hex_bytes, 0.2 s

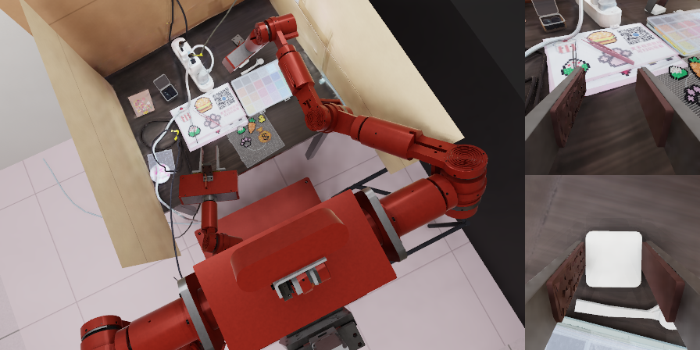R -72 1122 590, -23 94 26, 75 0 66, 41. L -160 1075 261, -8 43 90, 100 -1 10, 38. Camera 1142, 0 99 17, 100 0 0

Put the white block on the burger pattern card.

80280E805800800800A38800800800800800800989
